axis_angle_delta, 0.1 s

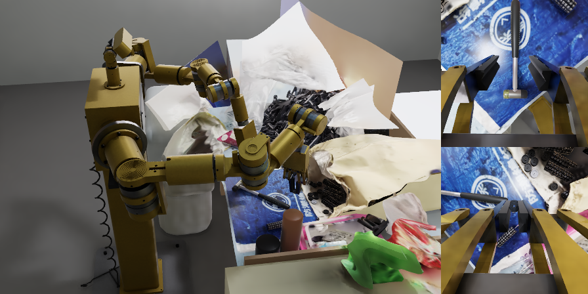R 564 -219 122, 14 20 -97, 82 -57 0, 11. L 447 -90 93, 22 -21 -95, -68 -74 0, 48. Camera 111 -1490 1211, 11 82 -56, 99 -14 0

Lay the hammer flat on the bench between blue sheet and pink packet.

right position: -0.1 0.2 0.1; rotation: 0.74 0.30 0.61 0.3; gripper: 0.5
left position: -0.3 0.1 -1.4; rotation: -0.68 -0.69 0.25 1.4; gripper: 4.8
